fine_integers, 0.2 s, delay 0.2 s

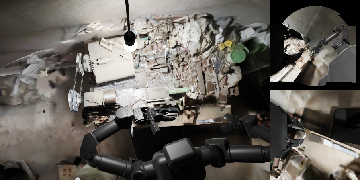R 95 -533 1, 4 -9 -100, 98 20 2, 45. L 251 -82 323, -22 -92 -33, -59 40 -71, 59. Camera 370 152 1490, 8 -2 -100, -24 -97 0
9505,-53347,80,19340,23667,-674,4501,25118,-8176,32345,5366,-21406,13853,5946

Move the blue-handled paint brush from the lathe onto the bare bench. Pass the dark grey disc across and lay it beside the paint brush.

9280,-53594,-1,19192,23714,-809,5598,26421,-7161,32634,5455,-21950,13079,5546
